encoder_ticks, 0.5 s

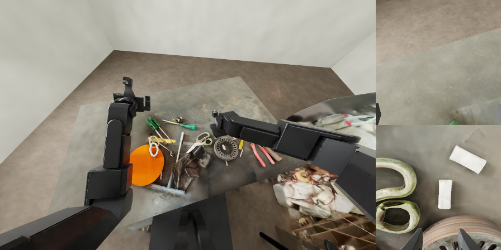R joints -40 32 78 -96 -61 -48 73, 469 -144 52, -2 2 -100, 26 -97 -2, 30. L joints 7 -10 2 107 1 -2 -55, 594 276 218, 86 10 -50, 2 -99 -16, 99. Torso joints 40. Base. Camera 219 25 604, 50 0 -87, 0 -100 0
1592,2410,2941,954,1353,1505,2876,30,2133,1930,2073,3260,2065,2026,1426,99,40,0,0,2048

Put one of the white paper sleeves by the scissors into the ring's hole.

1581,2391,2964,1006,1318,1524,2830,31,2133,1930,2073,3260,2065,2026,1426,99,40,0,0,2048
